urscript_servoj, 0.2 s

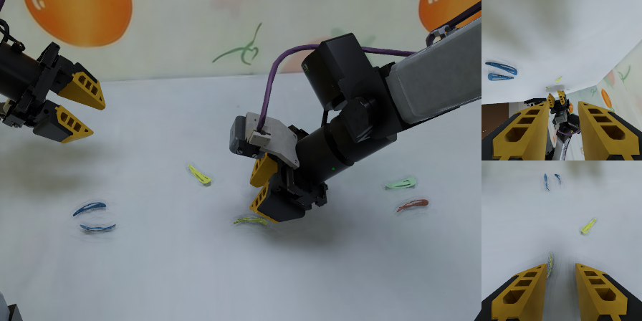R joints 23 95 40 -11 -37 -53, 252 -15 40, 7 68 -73, 100 -10 0, 35. L joints 14 121 89 -77 44 -44, 352 202 96, -6 -73 -69, 92 -30 25, 35. Camera -113 36 530, 65 -5 -76, -7 -100 0
servoj([0.4026, 1.6496, 0.6960, -0.1900, -0.6453, -0.9250]) # right
rq_move(158) # right
servoj([0.2500, 2.1126, 1.5589, -1.3430, 0.7620, -0.7660]) # left
rq_move(160) # left

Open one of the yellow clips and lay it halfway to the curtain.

servoj([0.4180, 1.5814, 0.6138, -0.1591, -0.5903, -0.8351]) # right
rq_move(157) # right
rq_move(157) # left
